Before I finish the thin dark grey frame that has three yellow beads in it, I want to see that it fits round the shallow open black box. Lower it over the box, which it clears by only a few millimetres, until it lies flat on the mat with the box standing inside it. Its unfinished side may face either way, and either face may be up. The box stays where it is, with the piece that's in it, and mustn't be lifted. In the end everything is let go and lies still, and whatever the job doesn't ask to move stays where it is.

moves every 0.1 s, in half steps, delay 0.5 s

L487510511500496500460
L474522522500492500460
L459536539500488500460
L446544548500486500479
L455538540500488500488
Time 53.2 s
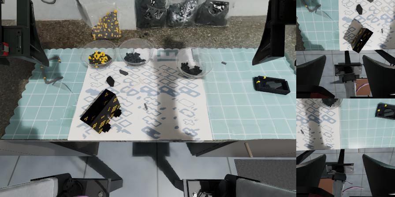C562 R568554308500588547600502497087 L432556308502587548600498499087

L453538537500490500500
L450538541501490502500
L442544547501490502500
L442550547499490502500
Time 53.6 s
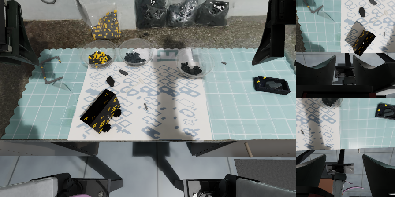C562 R568554308500588547600502497087 L427561313500587549600498505029

L440550547499488502500
L440550547499488502500
L440550547499488502500
L439552544499488502500
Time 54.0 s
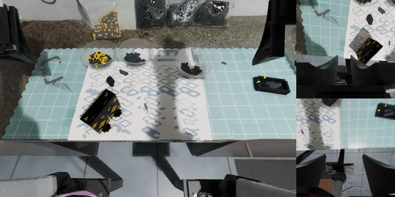C562 R568554308500588547600502497087 L419568320496587549599498512028

L439554544500486500500
L440554542500486500500
L441554543499486502500
L441554545499484502500
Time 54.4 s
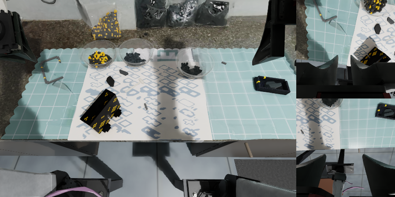C562 R568554308500588547600502497087 L410576329493587549598498518028

L439552546499484502500
L436548548501482502500
L433540553505482503500
L432532555509480506500
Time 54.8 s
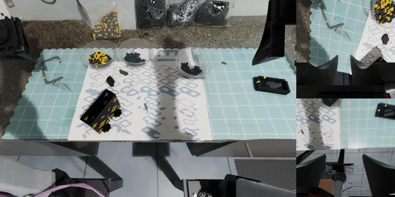C562 R568554308500588547600502497087 L401586336490587548597498523028

L432532555509480506500
L435536553507480506500
L437542552507482506500
L441540545507482506500
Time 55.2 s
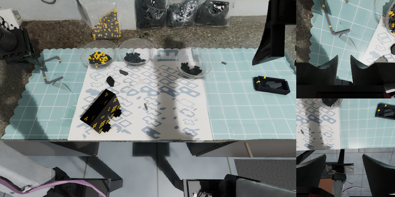C562 R568554308500588547600502497087 L394599342489589544596498529028

L449532538507484504500
L454520536507484504500
L459506531509486506500
L464504526509488506500
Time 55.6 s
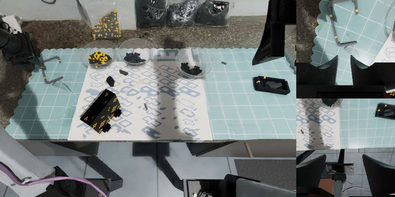C562 R568554308500588547600502497087 L386608349484589544593499536028

L469502523507488506500
L472506520507488506500
L473508518507488506500
L475506516505488503500
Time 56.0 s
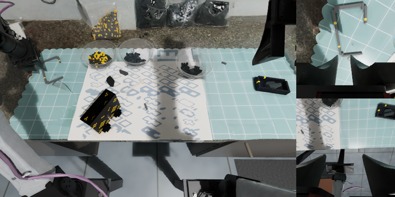C562 R568554308500588547600502497087 L382616353482589542591499540028

L479512509503488503500
L479516509501488502500
L479512509503490503500
L482510506501492502500
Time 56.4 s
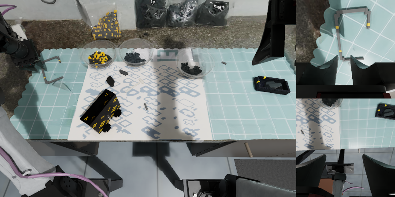C562 R568554308500588547600502497087 L380618355480588544590500543028

L482506506501494502500
L484504504501494502500
L484502504501494502500
L484500504501494502500
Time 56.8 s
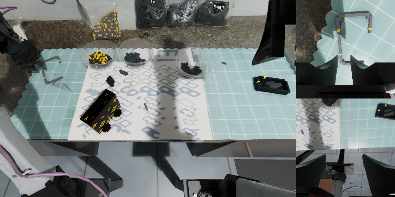C562 R568554308500588547600502497087 L379620356478588543589500546028

L484500504501494502500
L484500504503494503500
L486494507503496503500
L492492506
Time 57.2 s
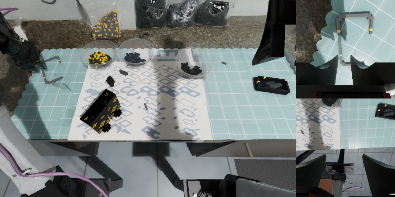C562 R568554308500588547600502497087 L379621356478588543589500546028

L497492505
L499494504
L499496502
hold
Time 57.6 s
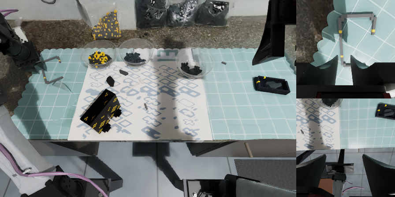C562 R568554308500588547600502497087 L377622356477587543588500548028

hold
L499514498
L497526495500498500500
L496530493
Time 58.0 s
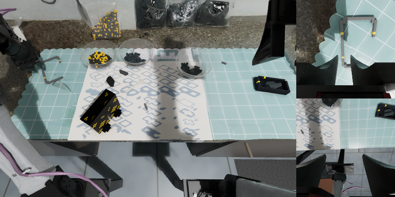C562 R568554308500588547600502497087 L377621357476587543588500548028

L503544482495498497500
L506552479493498496500
L506554477491498496500
L506550477491498496500
L507542479493498496500
L507540479493498496500
L507542481493500496500
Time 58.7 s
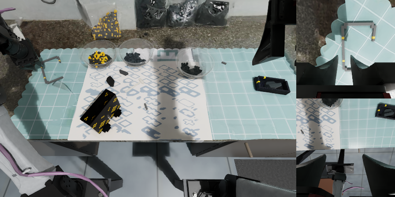C562 R568554308500588547600502497087 L375622358474585546587500549028

L507544481493500496500
L507542479493500496500
L510538478493500496500
L509532480493500496500
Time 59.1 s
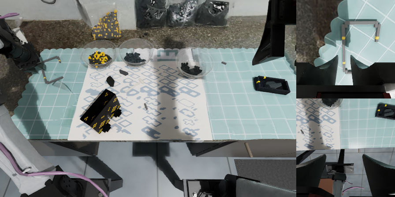C562 R568554308500588547600502497087 L375625358474585545587500549028

L509528482493500496500
L509526482495500497500
L509526482495500497500
L506522483495500497500
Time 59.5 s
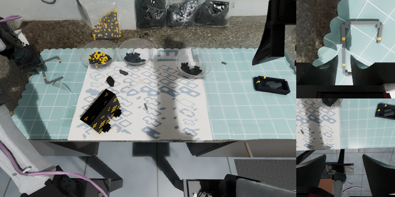C562 R568554308500588547600502497087 L375627358474585545587500550028

L502508492
L501502496
L502502499
L502502499
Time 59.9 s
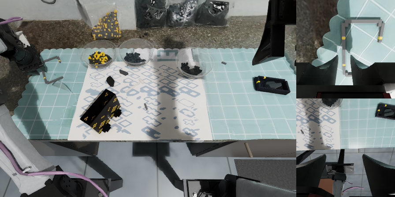C562 R568554308500588547600502497087 L376629356475586544587500550028

hold
hold
L502502499500500500472
L502502499500500500472
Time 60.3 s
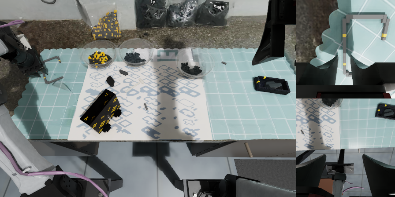C562 R568554308500588547600502497087 L376630355475587543587500550028

L502500501500500500488
L502500501500500500495
L500500500500500500495
L500500500500500500495
L499478504503500503495
L496456507509500504495
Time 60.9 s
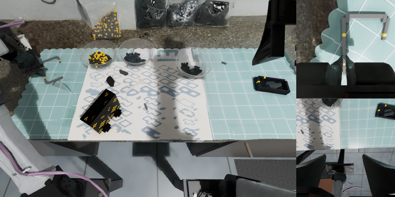C562 R568554308500588547600502497087 L376630355475587543587500550006

L505426505509510504495
L511396505507520504495
L534366503509536504494
L550340515517550506494
L536354528522542510494
L555360529525546508494
L580372519519552507494
L599386509515556504494
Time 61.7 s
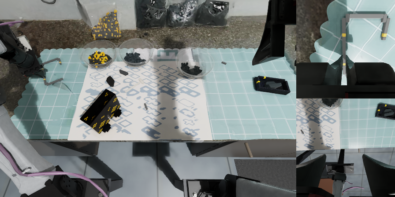C562 R568554308500588547600502497087 L379628351480590538589500546006

L599396507517554505494
L591414501515548504494
L591432492510546503494
L594440489508546500494
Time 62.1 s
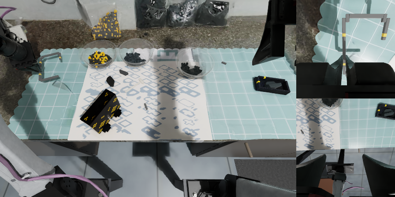C562 R568554308500588547600502497087 L386614350488589544596499528006

L592440489510546501494
L594438489512546501494
L596438488512546501494
L594442487510544501494
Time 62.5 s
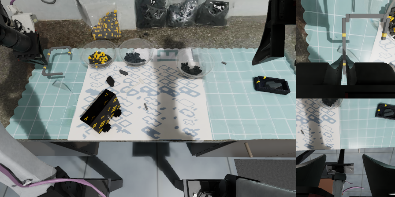C562 R568554308500588547600502497087 L399604350498587549600499506006

L597446486510544501494
L597450484511544499494
L593452483511544499494
L595452483511544499494
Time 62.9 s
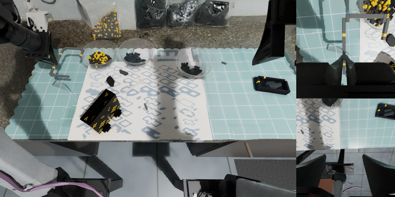C562 R568554308500588547600502497087 L413601347508588548599499486006

L598452482511546499494
L596454481511544499494
L596456481511544497494
L596460479511544497494
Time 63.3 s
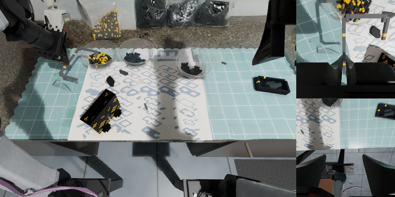C562 R568554308500588547600502497087 L426598345518588545594498467006

L594462479509542496494
L597462478509544496494
L597462478509544496494
L592460478512542495494
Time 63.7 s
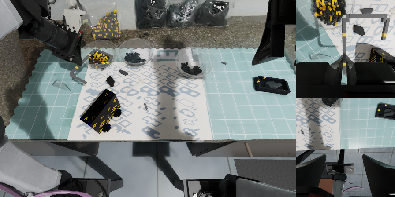C562 R568554308500588547600502497087 L440596342526588540586498449006

L594462481512542495494
L596462479512542495494
L594462481510542494494
L596464481510542492494
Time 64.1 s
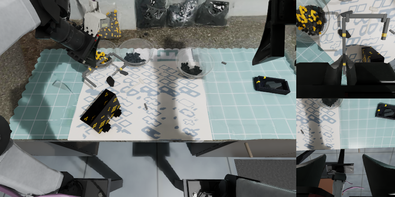C562 R568554308500588547600502497087 L454596339533588533574497433006

L596466488512542493494
L597468492512542493494
L599476493510544492494
L598484490506544491494
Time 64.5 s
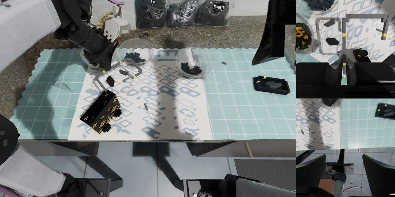C562 R568554308500588547600502497087 L468596335539589525560497420006

L595484492506542491494
L598486490506542491494
L600488489508542492494
L596490488508542492494
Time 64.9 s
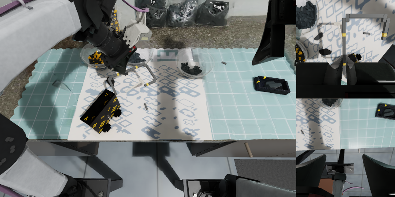C562 R568554308500588547600502497087 L481596332544588519543498410006

L596494488506542491494
L596498488507544489494
L592500489507542489494
L590508486505544489494
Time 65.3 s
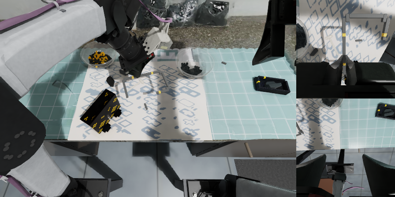C562 R568554308500588547600502497087 L494599329546588509525497403006

L590514488505544489494
L588518488505542489494
L582526486504544491494
L577532489505546489494
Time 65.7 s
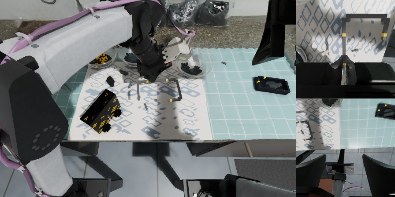C562 R568554308500588547600502497087 L507603326547588500506497400006

L570534491505544489494
L558536492505546489494
L551528495505548487494
L544516497505544487494
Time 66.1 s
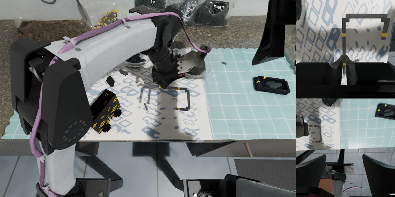C562 R568554308500588547600502497087 L518611324546588490487496401006

L537508499506532485494
L535504501506522485494
L529502499504514486494
L526506496501510488494
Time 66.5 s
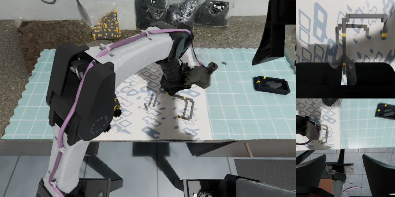C562 R568554308500588547600502497087 L524622322542589481468495405006

L521514491498508491494
L518518488496508493494
L518518488496508493494
L518516488498508493494
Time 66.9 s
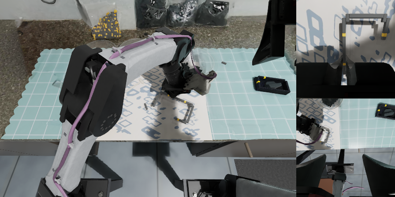C562 R568554308500588547600502497087 L526625323542588479458498409006

L518510488498508493494
L518504488498506493494
L517500490498506493494
L517498490498506493494
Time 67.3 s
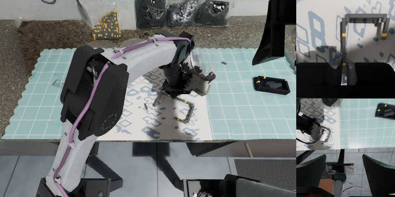C562 R568554308500588547600502497087 L526628323543588478458498409006

L517496490498506493494
L517496490498506493494
L517498490498506493494
L514498493499506496494
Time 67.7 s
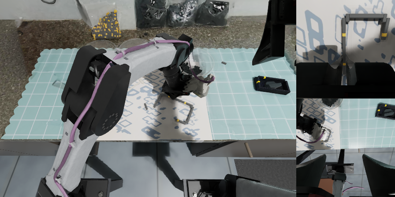C562 R568554308500588547600502497087 L526629323543588478458498409006

L509498498
L503496503
L503494505
L503494505
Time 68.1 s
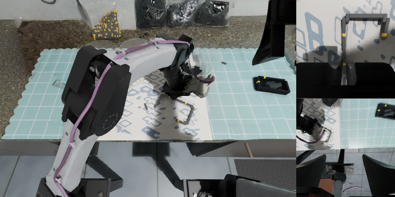C562 R568554308500588547600502497087 L527629322544587477456498410006

L503494505
L503494505
L501494504
L501496502
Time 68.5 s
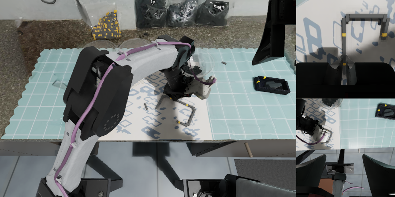C562 R568554308500588547600502497087 L528630321544586476454498411006

hold
hold
hold
hold
L498500499500498500514
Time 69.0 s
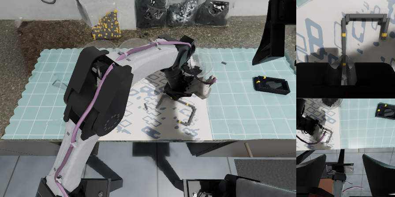C562 R568554308500588547600502497087 L529629322545586476454499411006

L498500499500498500510
L498500499499498502508
hold
hold
hold
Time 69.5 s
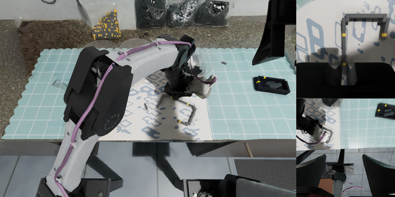C562 R568554308500588547600502497087 L529629322545586476454499411008

L501470504505500495513
L506440508511500490513
L506440508511500490508
L498412506510494492540
L491392504508488494540
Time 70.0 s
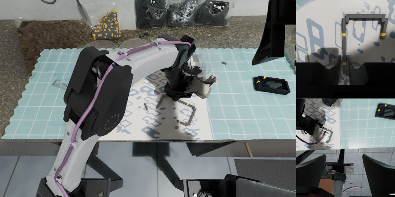C562 R568554308500588547600502497087 L529629322545586476454499411016

L494398509508486494540
L482394512510482492519
L465398507510478494510
L450396502507474498500
